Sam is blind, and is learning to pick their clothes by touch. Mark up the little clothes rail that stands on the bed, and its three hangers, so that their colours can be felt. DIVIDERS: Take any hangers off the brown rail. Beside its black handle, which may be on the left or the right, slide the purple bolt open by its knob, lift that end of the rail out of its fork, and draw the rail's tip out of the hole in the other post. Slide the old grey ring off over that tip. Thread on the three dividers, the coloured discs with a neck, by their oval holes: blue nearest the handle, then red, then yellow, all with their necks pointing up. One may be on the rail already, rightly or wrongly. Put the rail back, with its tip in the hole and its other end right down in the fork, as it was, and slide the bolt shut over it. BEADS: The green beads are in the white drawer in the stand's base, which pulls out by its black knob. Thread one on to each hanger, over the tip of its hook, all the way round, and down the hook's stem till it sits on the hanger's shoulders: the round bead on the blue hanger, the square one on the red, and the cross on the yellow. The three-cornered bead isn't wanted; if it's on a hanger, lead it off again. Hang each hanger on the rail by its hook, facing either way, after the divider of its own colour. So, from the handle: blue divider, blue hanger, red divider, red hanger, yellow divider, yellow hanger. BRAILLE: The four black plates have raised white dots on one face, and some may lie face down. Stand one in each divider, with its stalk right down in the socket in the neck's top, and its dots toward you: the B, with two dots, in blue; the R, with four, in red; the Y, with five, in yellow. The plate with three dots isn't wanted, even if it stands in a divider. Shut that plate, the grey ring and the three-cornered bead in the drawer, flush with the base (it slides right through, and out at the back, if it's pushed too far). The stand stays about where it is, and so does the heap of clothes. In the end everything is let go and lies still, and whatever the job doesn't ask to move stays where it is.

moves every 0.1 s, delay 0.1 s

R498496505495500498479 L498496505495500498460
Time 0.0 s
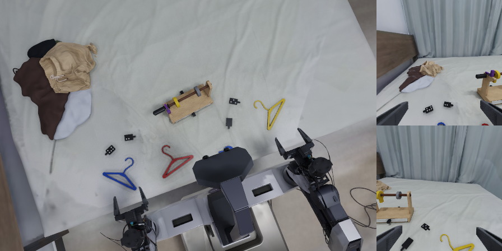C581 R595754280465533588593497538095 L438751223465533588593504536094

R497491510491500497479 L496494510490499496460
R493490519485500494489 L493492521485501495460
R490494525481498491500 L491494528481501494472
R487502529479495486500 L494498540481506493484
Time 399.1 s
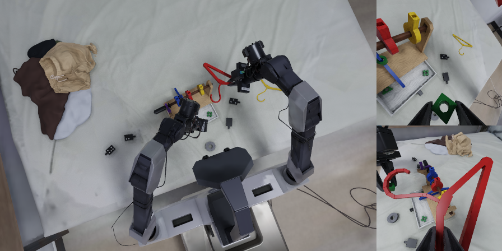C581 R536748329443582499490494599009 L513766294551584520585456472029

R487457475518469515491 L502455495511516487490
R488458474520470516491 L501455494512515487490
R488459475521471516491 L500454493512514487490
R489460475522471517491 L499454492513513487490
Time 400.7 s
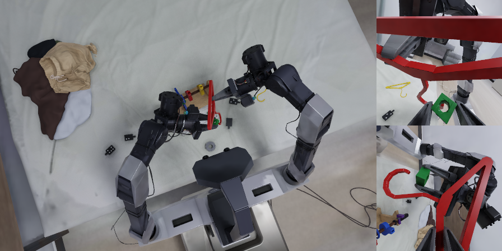C581 R517712303414538467463408492009 L521720285593536506521459411029

R501497497 L500496498
R501497498 L500497498
R501497498 L499497499
R500498499 L499498499
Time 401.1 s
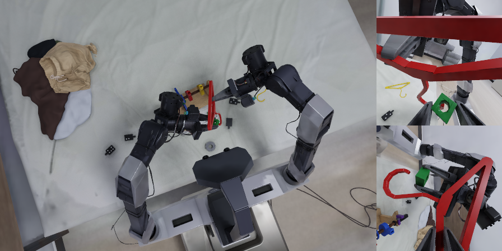C581 R517711303414538467463408492009 L521720285593536506521459411029

hold
hold
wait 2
R498499500
R496498500501501500491
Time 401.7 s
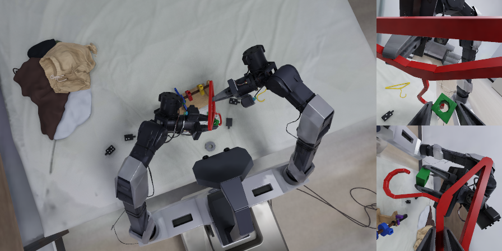C581 R517711303414538467463407491009 L521719285593536506521459411029

R494498500
R493497499
R493495500
R494495501
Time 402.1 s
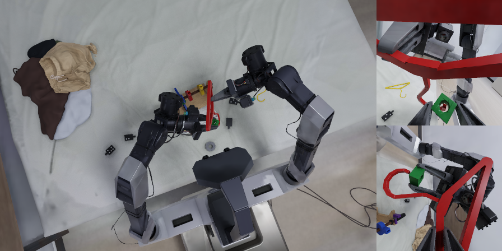C581 R515708302413538468464407490009 L521719285593536506521459411029

R496498506495503498491
R497499510491505499491
R500505514484507499491
R504513516477509499491
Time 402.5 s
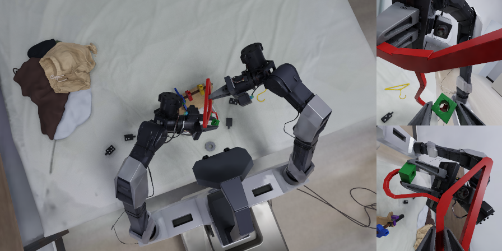C581 R513707304412535468463407501009 L521718285594535506520460411029

R507519514475511498491
R509519512476512498491
R510516509477511499491
R510517508477511499491
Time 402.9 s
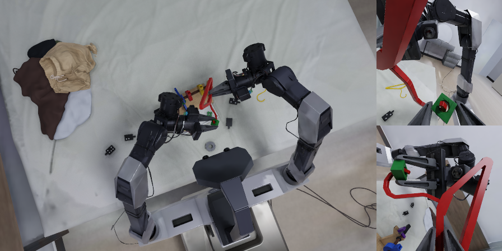C581 R515714309408526470463416540009 L521719285593536506521459411029

R510519506477511498491
R510519504477511497491
R510518501477511497491
R511518500477511497491
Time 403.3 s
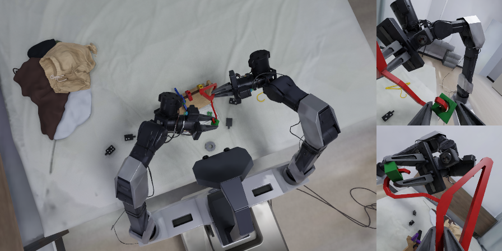C581 R518721311405520475469438572009 L521719285593536506521459411029

R511518498477511498491
R511518496477512497491
R510517492478512497491
R509515490478511497491
